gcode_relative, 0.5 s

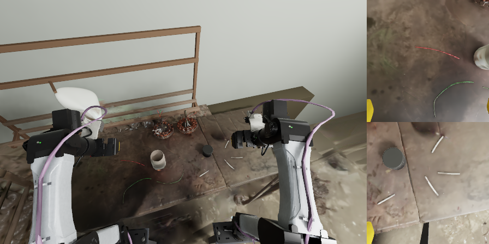R 275 -292 304, 46 1 -89, 0 -100 -1, 94. L 281 295 308, 49 1 -87, 0 -100 -1, 94. Camera -44 -8 817, 65 -4 -76, -7 -100 0

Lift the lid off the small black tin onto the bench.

T1 G91 G1 X31.6 Y29.5 Z-50.1 A-0.3 B4.6 C2.4 S84.2
